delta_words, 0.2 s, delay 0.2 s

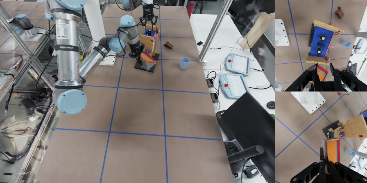R 12 692 796, 22 95 20, 72 -30 62, 7. L 92 627 1039, 11 94 -32, 99 -13 -4, 46. Camera 1008, 0 82 58, 100 0 0

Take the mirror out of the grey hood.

R right 0 tipaway 0 close 7 L left 33 up 13 near 32 tipnear 2 cw 43 tipright 10 close 1
